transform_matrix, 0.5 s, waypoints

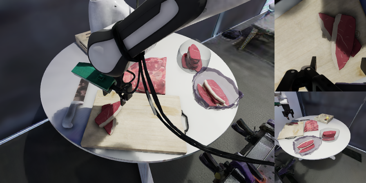R 612 281 121, -3 1 -100, 96 28 -3, 80. Camera 227 501 606, 54 -46 -71, -62 -78 3
matrix: -0.284 0.958 -0.030 0.612 0.959 0.285 0.013 0.281 0.021 -0.025 -0.999 0.121; gripper: 0.080

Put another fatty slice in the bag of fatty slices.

matrix: -0.261 0.965 -0.005 0.624 0.965 0.261 -0.001 0.289 0.000 -0.005 -1.000 0.106; gripper: 0.079
